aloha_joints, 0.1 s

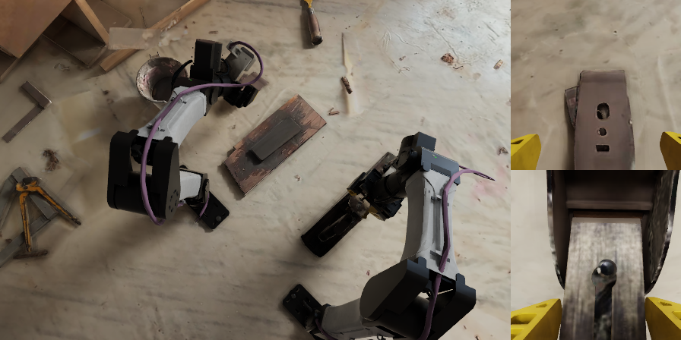R joints 21 112 88 -76 -7 20, 297 -97 81, -21 5 -98, 0 -100 -5, 56. L joints 33 75 38 -14 19 22, 306 365 91, 68 6 -73, 7 -100 -1, 81. Camera 36 35 820, 16 16 -97, 71 -71 0
[0.579, 1.309, 0.670, -0.242, 0.328, 0.386, 0.86, 0.363, 1.954, 1.540, -1.334, -0.118, 0.349, 0.59]

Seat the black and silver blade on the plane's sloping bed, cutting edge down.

[0.579, 1.309, 0.670, -0.242, 0.328, 0.386, 0.86, 0.366, 1.960, 1.527, -1.326, -0.115, 0.353, 0.40]
